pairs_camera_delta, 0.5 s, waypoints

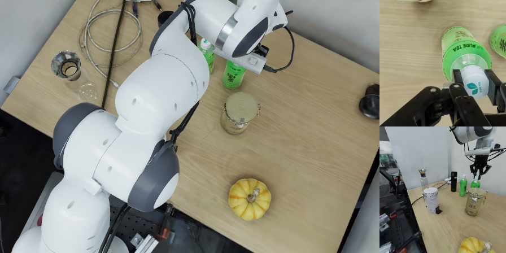R 146 -206 1109, -2 25 97, -89 -45 10, 29. Camera 1230, 0 -24 -97

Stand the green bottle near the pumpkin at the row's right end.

position x=+7 y=+8 z=+9 rotation rx=+0.5 ry=+0.7 rz=-0.3 grip=-29
